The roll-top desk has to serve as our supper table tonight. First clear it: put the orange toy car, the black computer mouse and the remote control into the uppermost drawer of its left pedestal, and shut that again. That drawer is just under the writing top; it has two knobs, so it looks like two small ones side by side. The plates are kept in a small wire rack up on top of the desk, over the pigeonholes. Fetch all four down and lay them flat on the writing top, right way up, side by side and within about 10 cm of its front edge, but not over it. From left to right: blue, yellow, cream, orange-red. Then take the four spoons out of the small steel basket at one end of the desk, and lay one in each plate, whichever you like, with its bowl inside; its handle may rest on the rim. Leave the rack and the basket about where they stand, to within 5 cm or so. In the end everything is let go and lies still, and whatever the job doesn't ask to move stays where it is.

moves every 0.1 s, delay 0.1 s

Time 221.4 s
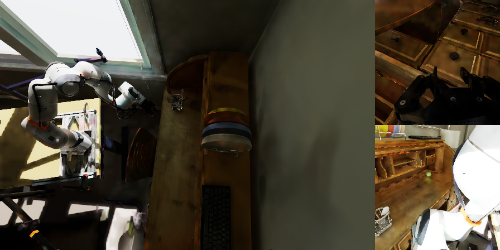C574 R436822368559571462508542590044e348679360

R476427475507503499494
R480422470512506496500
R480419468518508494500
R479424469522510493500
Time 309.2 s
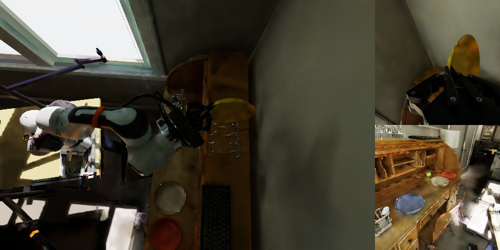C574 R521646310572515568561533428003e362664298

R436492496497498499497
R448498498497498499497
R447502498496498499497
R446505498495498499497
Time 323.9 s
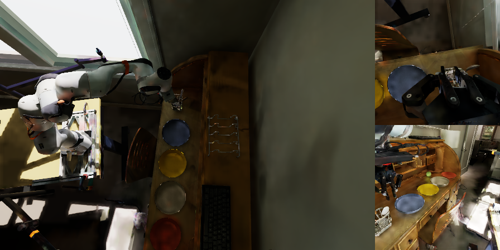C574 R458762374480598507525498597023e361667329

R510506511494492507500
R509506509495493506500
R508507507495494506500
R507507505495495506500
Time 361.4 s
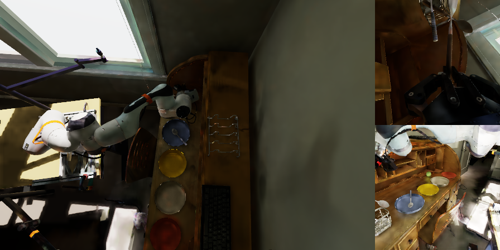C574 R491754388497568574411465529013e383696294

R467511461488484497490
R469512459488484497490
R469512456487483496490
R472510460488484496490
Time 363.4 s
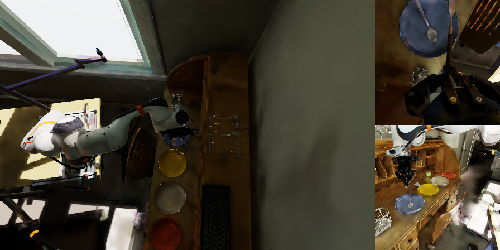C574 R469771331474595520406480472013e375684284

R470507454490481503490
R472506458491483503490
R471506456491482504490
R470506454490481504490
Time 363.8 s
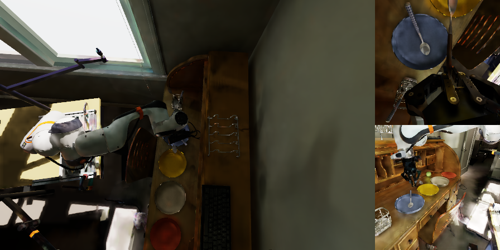C574 R466775320471595507412476460013e374683283

R471505458491483504490
R471505457491482505490
R469506455490481505490
R471505459491483505490e486480500
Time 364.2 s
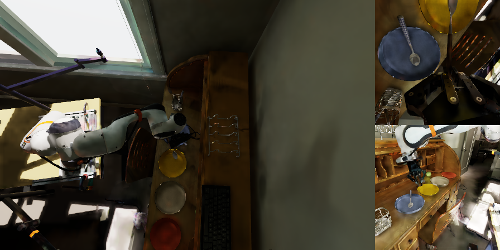C574 R462778308469595494420471448013e373681282

R471509460491483505490
R471514459491483505490
R473516461492484504490
R477526470494487503490
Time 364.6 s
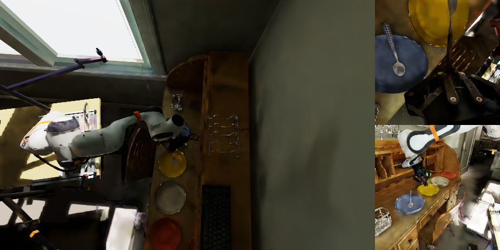C574 R457782297467593481429462440013e372680282

R481534478496490502490
R483539484498492502490
R486532490499494502490
R489530496501495502490
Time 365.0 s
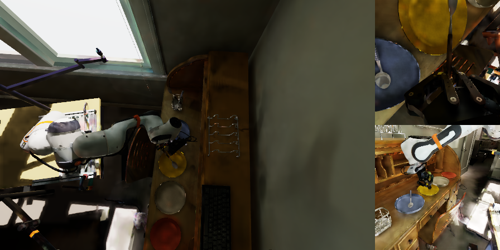C574 R454792291468591474434459437013e372681281

R491527499501497501490
R493525500501497501490
R493523501
R493520501
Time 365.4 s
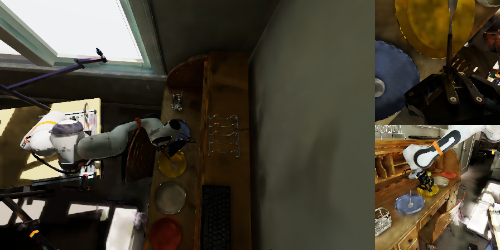C574 R454799290468591474435459436013e373683280

R494516501
R494514501
R494513501
R495513501
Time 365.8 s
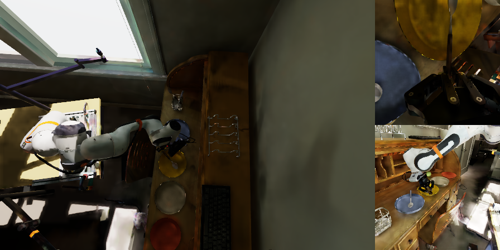C574 R453803290468591474436459435013e374685280

R495513501
R495511501
R495508502
R495505502
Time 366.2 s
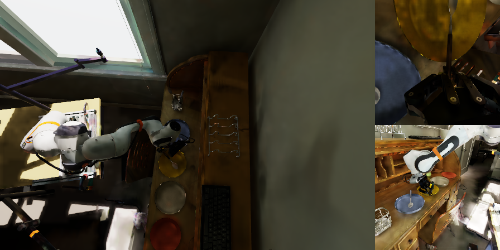C574 R453805290468591474437459435013e375686280

R496503502
R496503501
R496503501
R496503501
R496502501
R496502501
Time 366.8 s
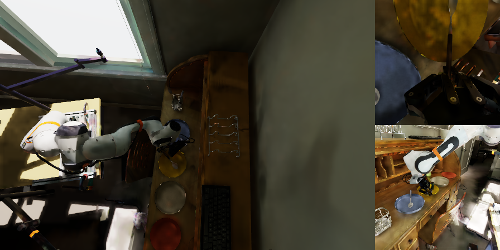C574 R453806290468591474436459435013e375687280

R497501501
R498500500
hold
R499498499
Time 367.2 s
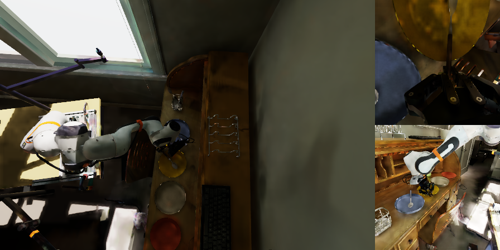C574 R452806290468591474436459435013e375687280

R499498499
R499498499
R499498499
R499498499
R499498499
R499498500
R499498500
R499498501
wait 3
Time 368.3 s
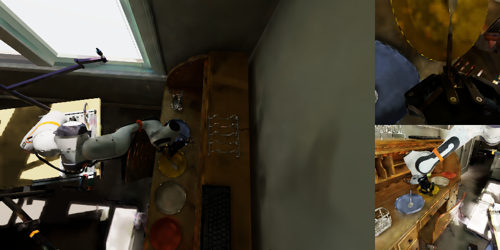C574 R452806290468591473436459435013e375686279

hold
hold
R500500501501501500522
R500500501501501500522
R500500501501501500522
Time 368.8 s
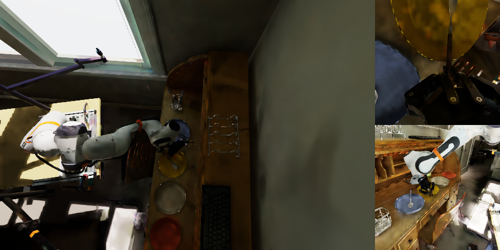C574 R452806290468591474436459435021e375686279

R500500501500500500514
R503478503500500500505
R505457505
R510439515500503499500
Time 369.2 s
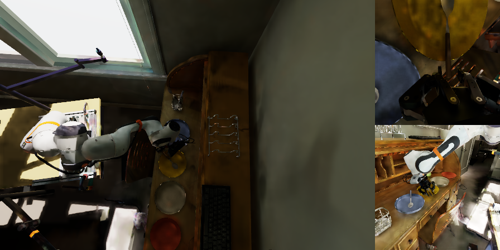C574 R453803291469592475435460435035e374684280

R512429522500506498500
R514443532500511497500
R515462538500515495500
R514480537500516496500
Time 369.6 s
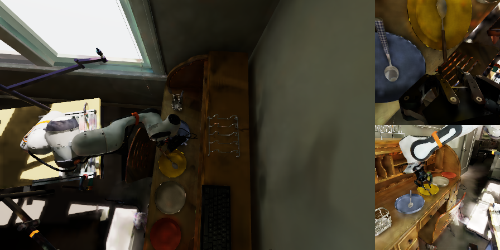C574 R457784300472594479428465440035e371678283

R514491539500516496500
R516494541500517495500
R518494540501517494500
R521494542501517493500
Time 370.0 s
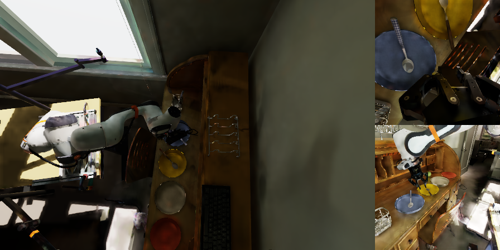C574 R460781312474595483417470453035e371677287

R522494543502518493500
R521495541502517494500
R522495542502517494500
R522495544502518494500
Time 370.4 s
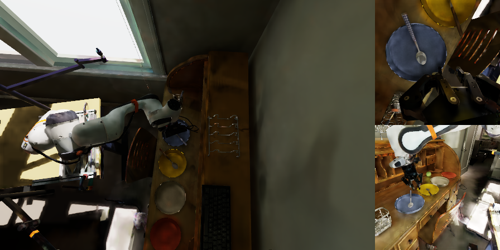C574 R464778324479597489409477467035e372677291

R522496542502517494500
R523497544503518494500
R524498545504518494500
R523498542504518495500
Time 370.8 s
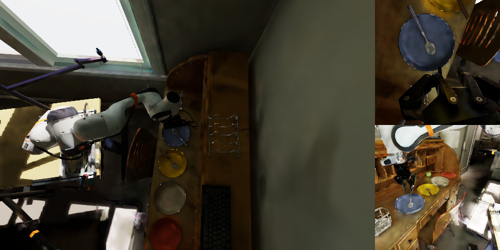C574 R468775337485599494403484483035e373677295

R523498543504518495500e511513521
R524498544504519495500e512514523
R523499542503517496500
R523498542503518496500
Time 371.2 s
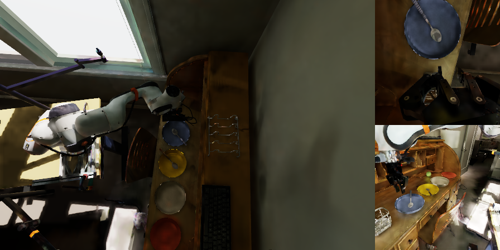C574 R472773350490600500400490500035e374678299

R524498544504518496500
R524499541504517496500
R524500542504518496500
R525500543505518496500
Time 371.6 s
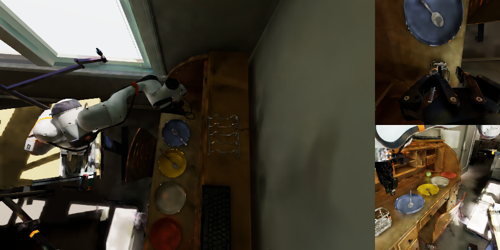C574 R476770363496600506402495517035e376680304

R524500541504517497500
R524500542505518497500
R524500542504518497500
R523501540504517497500
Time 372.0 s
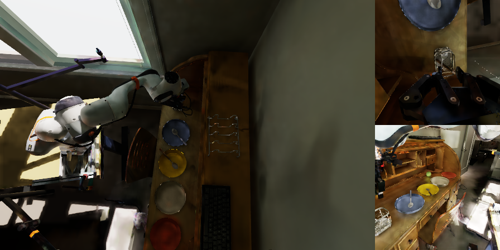C574 R481768375501599511406498533035e377682309

R519504529503512498500
R518504525503510498500
R517505520502509499500
R516505519502509499500
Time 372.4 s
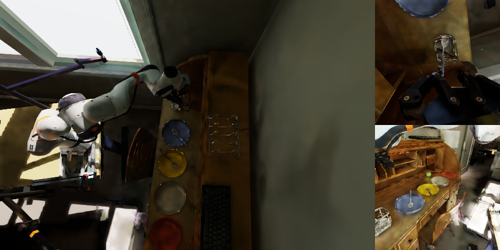C574 R484766384505599514410499544035e378684313

R514505518501508499500
R513506516501507499500
R512507514501506499500
R512507512501505499500
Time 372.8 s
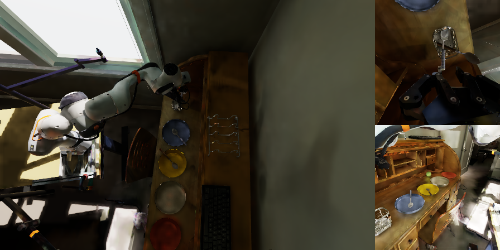C574 R486765388508598516413499550035e379686316

R511507511500505499500
R511507511500505500500
R510507510500504500500
R509508508
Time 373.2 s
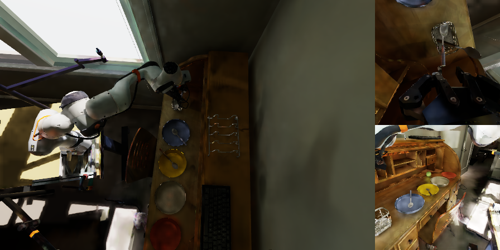C574 R487764391509598517416499554035e379687317

R507509504
R507509502
R506509502
R506509502
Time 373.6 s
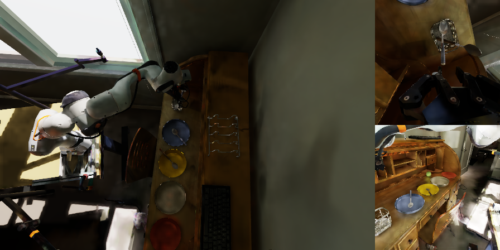C574 R488765392510598517416499554035e379688318

R505508502
R504504501
R503501500
R501498498
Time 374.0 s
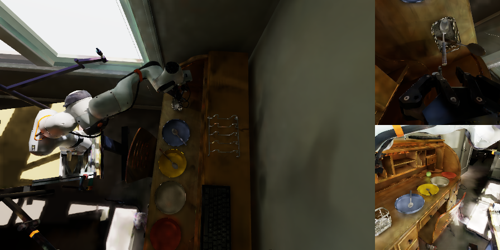C574 R489767393510598517416499555035e380690320

R499497497
R499498497
R498499498
R498500499
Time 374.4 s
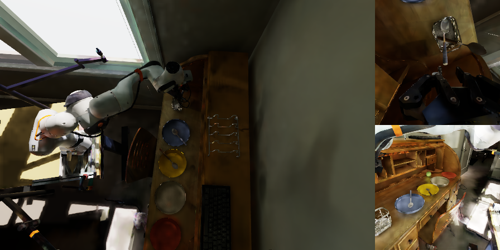C574 R490767392509598517417499555035e380691320

R498500500
hold
hold
hold
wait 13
